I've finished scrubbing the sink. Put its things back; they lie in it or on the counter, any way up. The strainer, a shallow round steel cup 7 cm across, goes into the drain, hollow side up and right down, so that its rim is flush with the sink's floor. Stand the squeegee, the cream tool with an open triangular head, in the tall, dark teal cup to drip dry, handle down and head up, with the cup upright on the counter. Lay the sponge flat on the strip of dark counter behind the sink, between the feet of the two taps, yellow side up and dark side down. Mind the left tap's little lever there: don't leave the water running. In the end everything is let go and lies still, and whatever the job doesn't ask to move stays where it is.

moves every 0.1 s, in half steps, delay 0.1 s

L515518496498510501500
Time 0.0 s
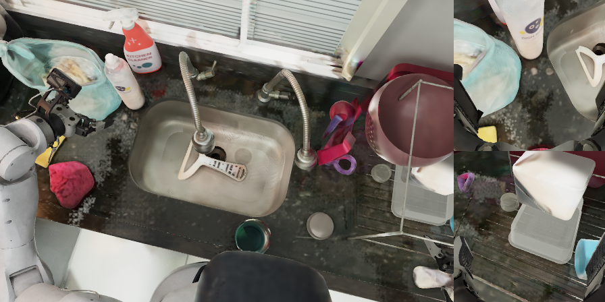C575 R625727265487531594599498515121e580747168 L416723339547558566581503441121e384722229

L531536490495518504500
L541550487494520505500e481478492
L543552486494522505500e479476494
L540562480492522506491
L543560483494520505491
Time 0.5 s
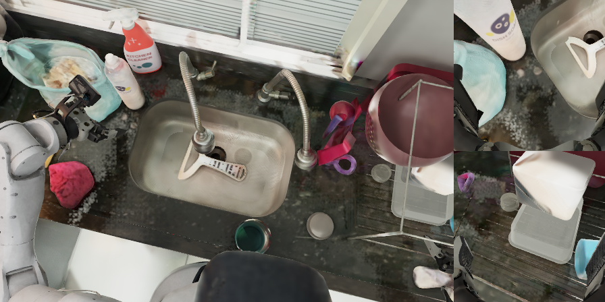C575 R625727265487531594599498515121e580747168 L426736335555563554568504427116e383720229

L544558485495520504488
L544554487495520504493e499496508
L545554489495520504489e499494514
L544556490497522505492
L545556492497520503489
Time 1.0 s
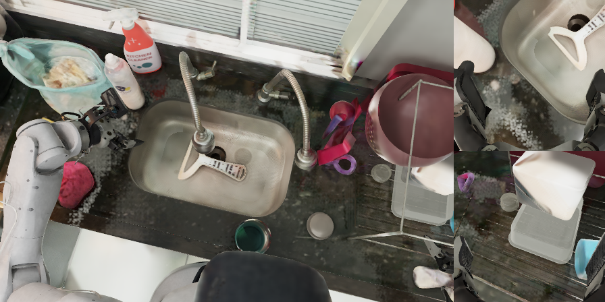C575 R625727265487531594599498515121e580747168 L437750332562567541553504415099e384721232

L546554493498520501492
L545552492500520503489e508502516
L545552492501520502492e504498517
L542556489501520502494
L544556487501518502500
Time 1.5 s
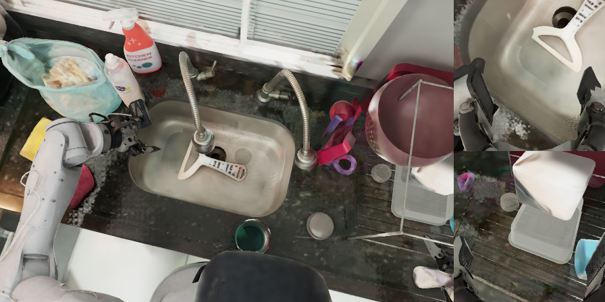C575 R625727265487531594599498515121e580747168 L447762330566568531538505408086e387723236

L547554488500518500500e515508519
L547552488500520500500e505494525
L540556486501522504500
L543556486501522502500
L543554486501522502500e498472545
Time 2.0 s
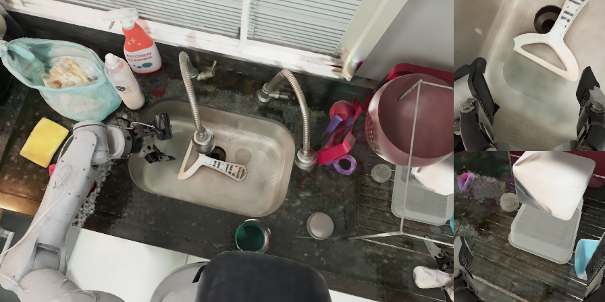C575 R625727265487531594599498515121e580747168 L459775327571567520521507402085e390723242

L540554486500524503500
L545552486499528506500
L552550488498528507500
L544538490498522504500
L539530491497522505500
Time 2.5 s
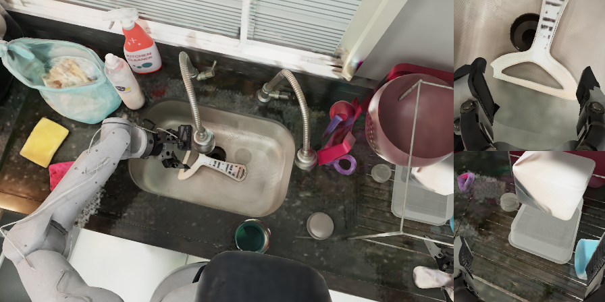C575 R625727265487531594599498515121e580747168 L471788324572569504499507400085e394718255

L539528491498524507500e533466563
L537522495498522507500
L523518499498514507500
L520512499498512504500
L519510498498514504500
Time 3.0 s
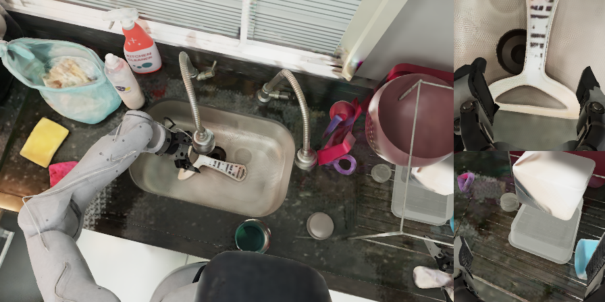C575 R625727265487531594599498515121e580747168 L479793322569572491483504402085e402713266

L516510497497512505500
L513508500497508505500
L510508500498508504500
L512506498500508503500
L510506500498508504500
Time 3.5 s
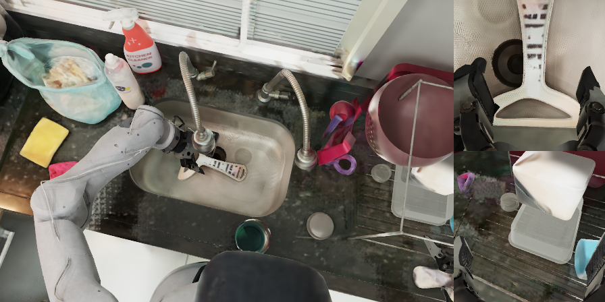C575 R625727265487531594599498515121e580747168 L483795321565574483474501403085e408709272

L512506498497508503500
L506504501
hold
hold
hold
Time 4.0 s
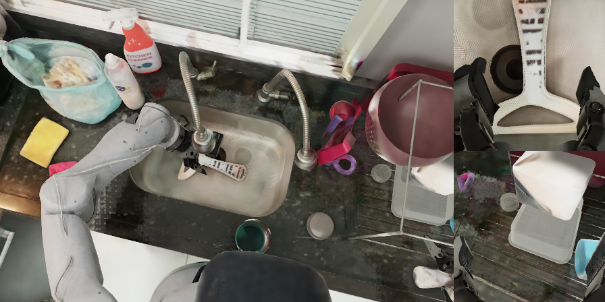C575 R625727265487531594599498515121e579747166 L485796321564574480471500404085e413708275

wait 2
R480498485502500512500 L512518496
R459496472505500522500 L524536491500500497500
R448494462506498526500e468480428 L531544485
R444490460506496526500e468472420 L527544486
R443488459502492522500 L522532489e528502509
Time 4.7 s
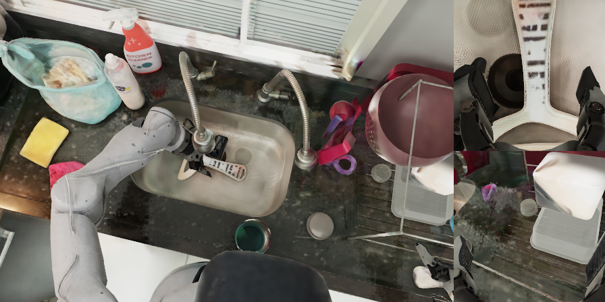C575 R613723258479522595597516518121e573744157 L491803319565573480471500404085e417711276

R443480461504490520500 L516524492e522494511
R444474466504488517490 L503512497501500502460
R445470470503486516490e491466448 L502504499500500500460
R447464473501484514486e505460449 L500500500500500500460
R447464476500482513491 L500500500500500500460
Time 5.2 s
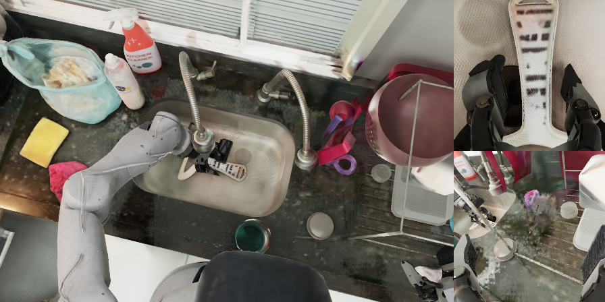C575 R600715251465513593591529530110e571738146 L492806318565573480471500404043e420711277

R447460479500478510487 L500500500500500500460e503484510
R446458482500476510491 L500500500500500500460e504482512
R449456485498474510487 L497480500501502502460
R449454485498474510491e550452472 L500456500
R450452486498472507487e555448476 L502438493509500495490
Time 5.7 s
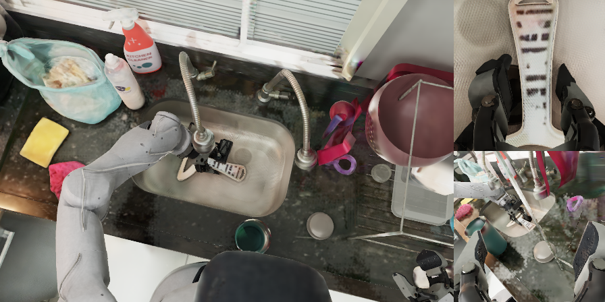C575 R587703246445507583579538548090e578730140 L491802318564574480470500404042e417707277

R449454488495470507491 L500432484518504493490
R449452488495468507486 L493442467525508490490e423446485
R449450488494466505491 L491450461531512488490e424450477
R452450492491466502487 L478456448528516490490
R456448497492466499491e585448529 L476450452527514489490
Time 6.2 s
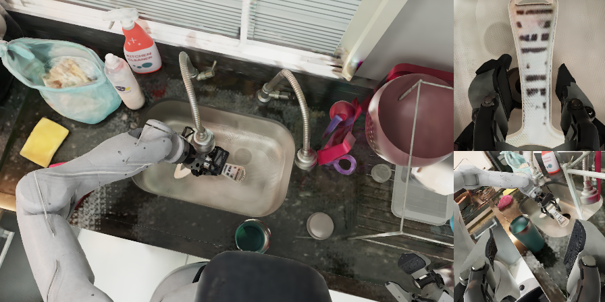C575 R575690243424506564559546566071e594719140 L490788312569572494463527411042e400696272

R454448501488464494486e592444544 L476444458524514488490
R452450508484464493491 L476442461520514486490
R445458511484472490487 L477440465520512486490
R437470515481476487491 L475442466518510488490
R431482517482482484495e558462569 L478442464517512489490
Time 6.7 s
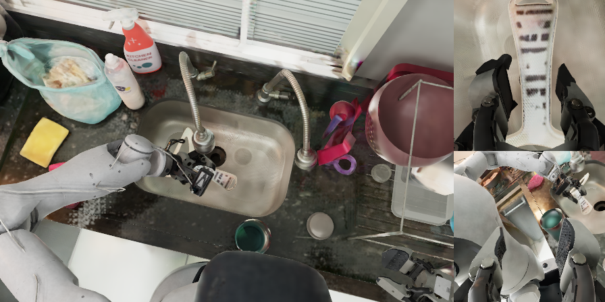C575 R561678245410519539543555571051e614704154 L483771305576566502455553428042e384687260

R430492521482486484500e551464572 L475442463517512489490
R429502524482486484500 L477442459518512488490
R432512527479488481500 L476444458517514489490
R437520533476488481500 L478448451519516492490
R441524535476488481500 L480450450521518494490
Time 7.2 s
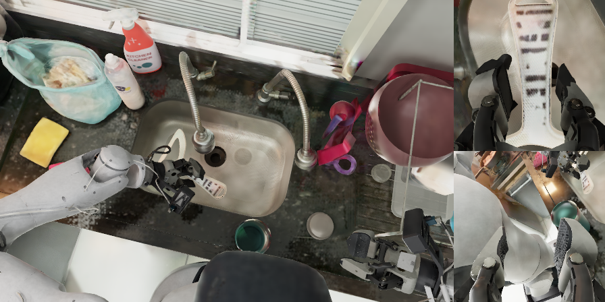C575 R545679253411538525545562565050e625689172 L476756297579561504449570449042e375681247

R443528538475488482500 L487452443522522495490
R445530540476490481500 L490454446523522497490
R446534541476490481500 L497460446522524498490
R448534540476490481500 L502466449521526501490
R450536543476492481500e475406595 L512470454517528505490
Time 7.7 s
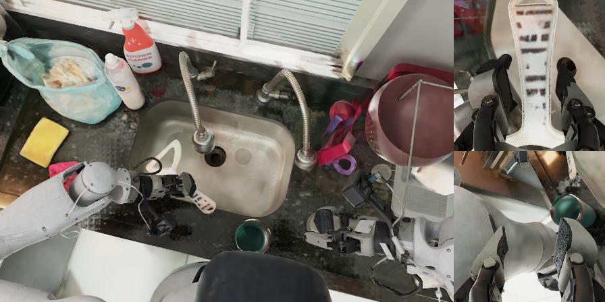C575 R532686263417555509550567555050e626668194 L473747286578563502438576481042e370677237

R450534543478492482500e465412596 L518472459513530507490
R453536544479492481500 L522474464512532508490
R451536545478492482500 L525476464509532511490
R450538543478492482500 L528478464507532512490
R450538543479494481500 L529478466507534512490
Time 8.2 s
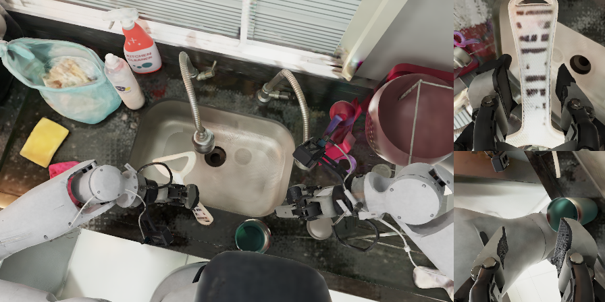C575 R521693274425566494557568546050e616653215 L476742282568573493428569507042e371677240

R450536540480494482500 L528480464507534512490
R449536542479494484500 L526480466509534514490
R449536542479494484500 L525482464507534515490
R449536542482494484500 L525482464507534515490e526508551
R466522525490496490500 L517490470501522507490e518510532
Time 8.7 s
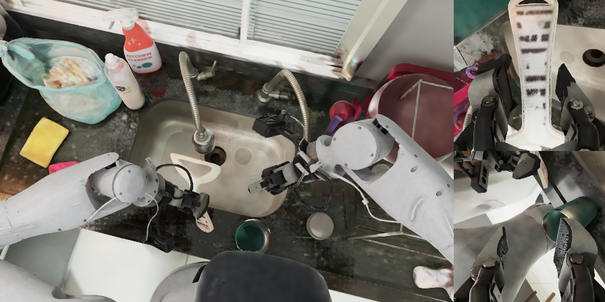C575 R509702285437574478565567536050e598648236 L481736278553584487424553538042e376676251

R471518521491498492500 L516494469497520505490
R472518523488498492500 L510498468498522510490
R469522522490496490500 L513492471500520510490
R479516515492498494500 L508496475498514507490
R488508507 L509496472499520508490
